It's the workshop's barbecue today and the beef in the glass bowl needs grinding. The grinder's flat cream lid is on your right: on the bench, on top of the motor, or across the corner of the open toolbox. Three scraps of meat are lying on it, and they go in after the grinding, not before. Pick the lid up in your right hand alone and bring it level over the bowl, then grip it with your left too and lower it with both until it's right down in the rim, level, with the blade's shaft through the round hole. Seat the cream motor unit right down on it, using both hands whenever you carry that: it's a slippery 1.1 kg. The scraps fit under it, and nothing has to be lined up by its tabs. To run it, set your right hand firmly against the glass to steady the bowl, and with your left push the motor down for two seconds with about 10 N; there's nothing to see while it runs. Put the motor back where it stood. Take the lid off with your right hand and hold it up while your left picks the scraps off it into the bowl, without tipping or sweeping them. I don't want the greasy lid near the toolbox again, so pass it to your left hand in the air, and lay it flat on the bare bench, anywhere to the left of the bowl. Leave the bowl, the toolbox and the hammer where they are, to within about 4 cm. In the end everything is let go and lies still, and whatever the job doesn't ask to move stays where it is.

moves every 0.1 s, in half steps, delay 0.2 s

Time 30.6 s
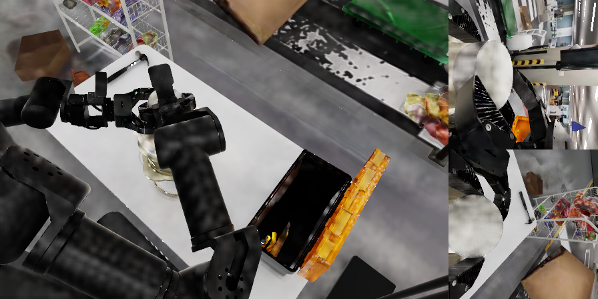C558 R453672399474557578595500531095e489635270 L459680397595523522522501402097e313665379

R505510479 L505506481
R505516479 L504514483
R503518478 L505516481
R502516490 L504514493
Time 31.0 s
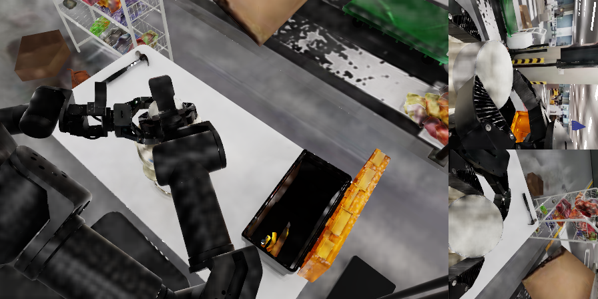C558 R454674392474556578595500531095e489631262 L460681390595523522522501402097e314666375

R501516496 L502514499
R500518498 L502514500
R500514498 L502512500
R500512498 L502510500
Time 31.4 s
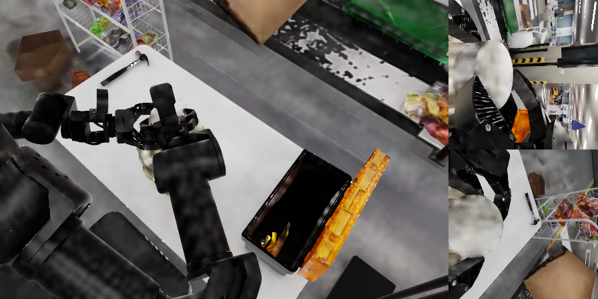C558 R455677390474557578595499531095e488630259 L461685388595523522522500402097e314666373

R500514498 L502510500
R500514500 L500512502
R500510498 L500508500
R501508496 L500506500
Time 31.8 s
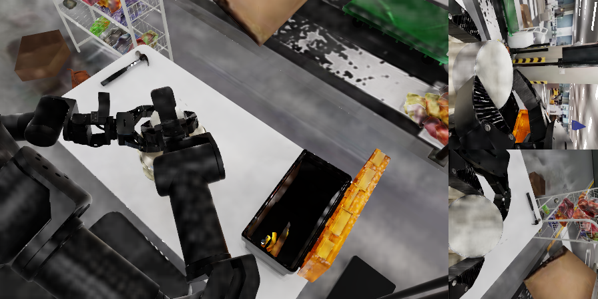C558 R455679390474556578595499532095e487631259 L461687388595523522522500402097e314666373

R501508496 L500506498
R501508496 L500506498
R501508496 L500506498
R499508496 L500506498
R499508496 L500506498
R501508496 L500506498
R501508496496502499514 L500506498500500500514
R499508496496502499509 L500506498500500500507
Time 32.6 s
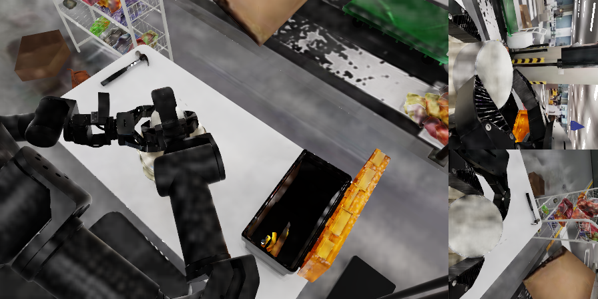C558 R455680391474556579595499532095e487631259 L461687389595522522522500403097e314666373

R508502469498500500508 L493504496498500500506
R519486449 L486504488
R532488421 L481506485
R534488405 L480508483
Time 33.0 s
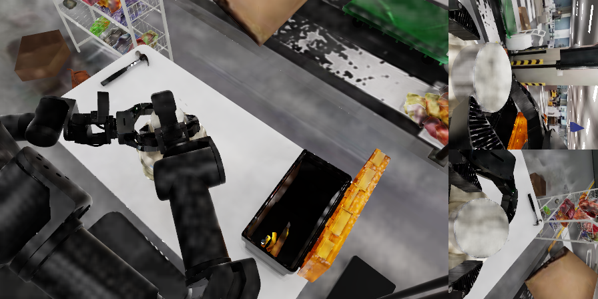C558 R455680386474557578595500532103e488626256 L460686390595521523524501403103e313666373

R534524397 L480504481
R531558401498498501500 L483502479497504503500
R529590402495498503500 L484494480496504507500
R533598409498498501500 L486486482494504507500
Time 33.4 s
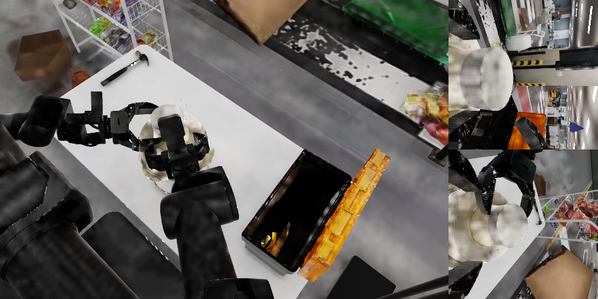C558 R462680369473555579595499533103e489601245 L456686390595521523524501403103e310665373

R521606425500504502500 L490470483494506509500
R517616440500510500500 L492466484495506513500
R496620466501518502500 L498450485495506513500
R489622485504524501500 L500448485495508513500
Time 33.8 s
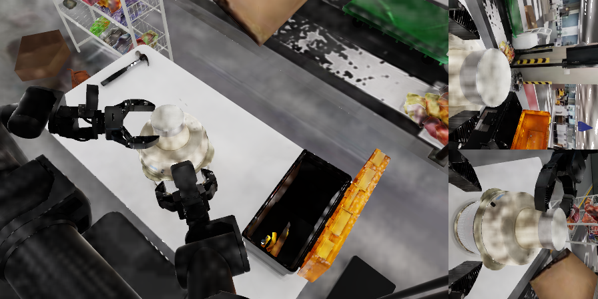C558 R466699352472554579594499534103e487603244 L454681389593529521522501402103e309664375

R474618504503526503500 L501442486495508511500
R472616512503528503500 L503444486495508513500
R476596523504522501500e423612502 L510454486495508513460
R484582525502518500500e428592509 L517464490495508511460
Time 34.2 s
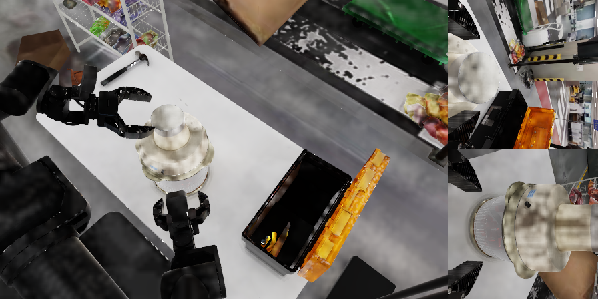C558 R461723351484551584598500519103e478626242 L452672388590540518519501402103e317666378

R501558537500514498500 L523484491496508509460
R505544547500508498500 L527494492496508507460
R509526554 L521510489496506507473
R508522549 L518512486499506506483e525492533
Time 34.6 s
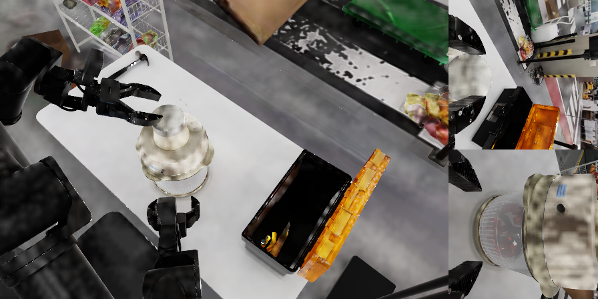C558 R456738357492550586600500509103e466644244 L454667389586549514516501401062e333669379

R509514537 L513516483499506506493e506488541
R508508525 L508516485499506504500
R508506518 L504516484497506503500
R507506520 L502518482498506501500
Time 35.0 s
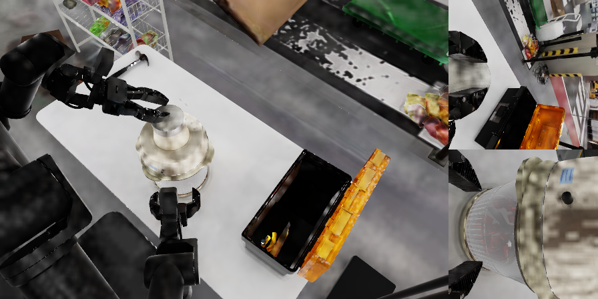C558 R456742365493549587600500508103e463650249 L457669390584552513515501401041e337668383

R507504514 L502512482e488492522
R507502506 L500512482e493494519
R508502502 L502508484
R508500502 L502506484
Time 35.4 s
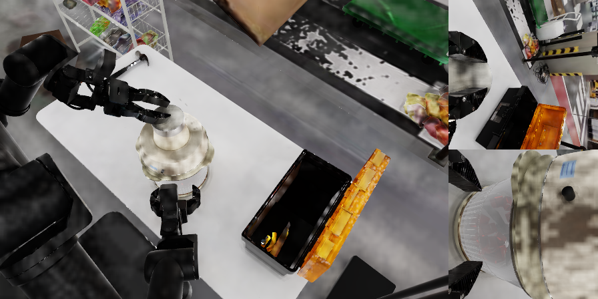C558 R456743368493549587600500508103e462652251 L457670390585552513514501401040e336668386

R508500502 L500506482
R506498501 L500506482
R504498501 L500504490
L501504494
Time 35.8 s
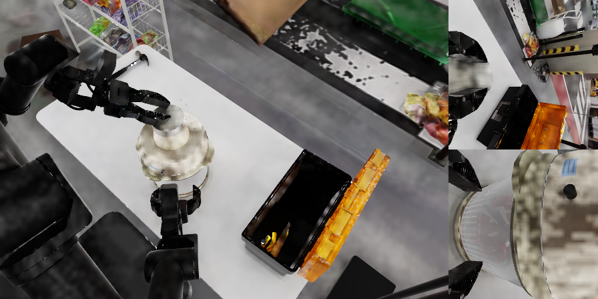C558 R456743368493550586600500508103e462652251 L457671389584552511513500401040e335667386

L501502496
hold
hold
hold
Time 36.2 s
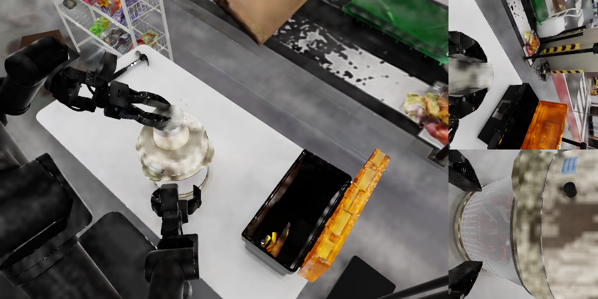C558 R457743368494550587600500508103e463652251 L458671388584553511512500401040e335667387

R499500504
hold
R500500506
R498500508
R498500508
R498500508
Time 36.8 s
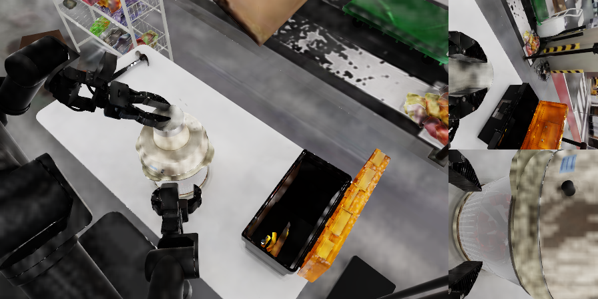C558 R457743369494550586600500507103e463652251 L458671388584553511512500401040e335667387

R499498506
R497498505
R497498505
R497498505
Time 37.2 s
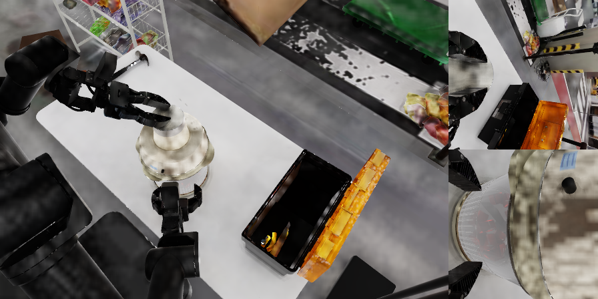C558 R457743369494550586600499507104e463652252 L458671388584553510512500401040e335667387

R497498505
R495498505
R495498503
R495498503
R495498503
R495498503 L500502500
R495498503 L500506500
R496498501 L500508500
R496498501 L498506501
R496498501 L498508501
R496498501 L498512500
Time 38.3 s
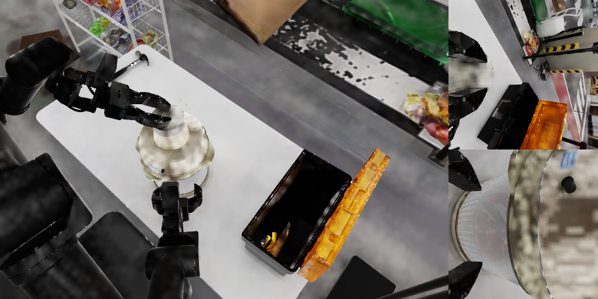C558 R457743370494550586600499507104e463653252 L458672388585552510512500401040e335667387

R496498501 L498516500
R496498501 L496518501
R496498501 L494520500e507502496
R498498501 L494520500e510504494
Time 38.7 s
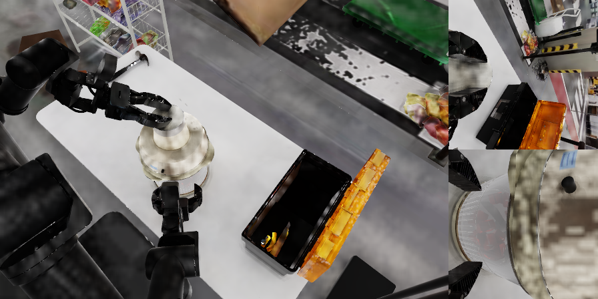C558 R457743370494550586600499507104e463653252 L458672388585551510512500401040e334667387

R497498503 L494522500e513502497
R497498503 L492522500500500506500e513502499
R497498503 L492522500500500506500e512502501
L492520500499500506500e512500501
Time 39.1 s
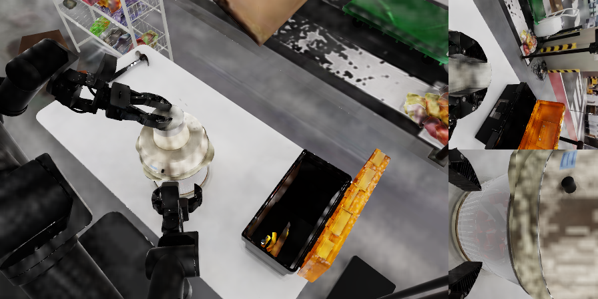C558 R457743370494550586600499507104e462653252 L459672388586550510512500401040e333667387

R498498501 L492520500499500506500e512500501
L492520500500500506500
L492520500500500506500
R497498503 L492520500
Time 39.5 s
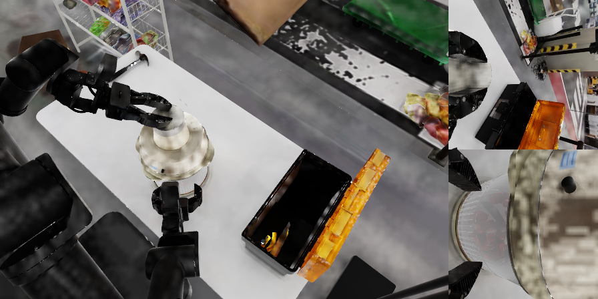C558 R457743370494550586600500507104e462653252 L459672388586550510512499401040e333667387

R497498505 L492518500
R497498505 L492518500
R499500506 L492518500
R499500504 L494518500
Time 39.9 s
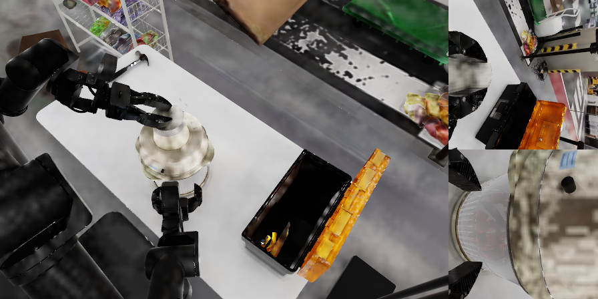C558 R457743370494550586600500507104e462653252 L459672388586551510512500401040e333667386

L494518499
R498500500 L492518498
L492518498
L494520499
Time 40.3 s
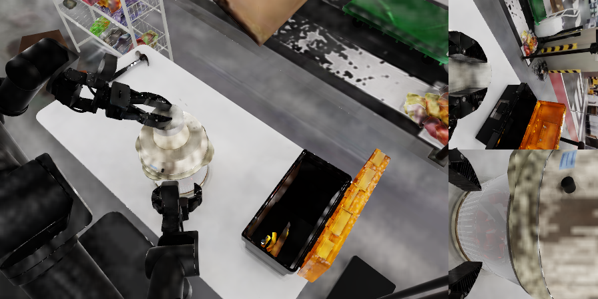C558 R457743370494550586600500507104e462653252 L458672388586551510512500401040e334667387

L494520499
L492520498
L492520498
L492520498
R498500501 L492520498
L492520498
L492520498
L492522498
L492522498
R500500502 L492520498
R500500502 L492520498
R498500501 L492522498
L492522498
L492520498
L492520498
L492520498
L492520498
R500490475 L488514497
R502480451 L484508496
R509476430 L481502495
